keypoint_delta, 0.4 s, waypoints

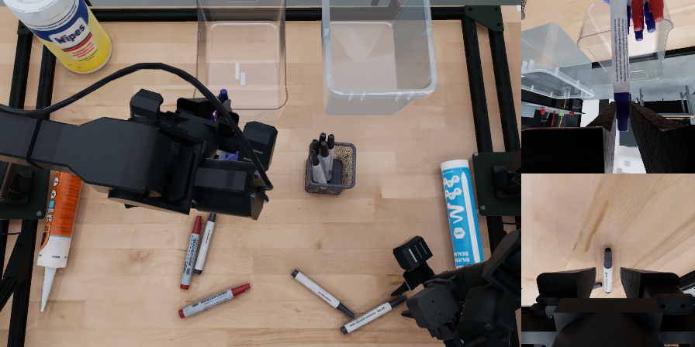R 248 741 -63, -50 83 -25, 45 0 -89, 32. L -54 536 220, 27 60 75, -95 5 30, 11. Camera 773, 0 98 22, 100 0 0

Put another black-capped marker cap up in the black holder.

R500516500515501472486501529 L501581500511500496489501503
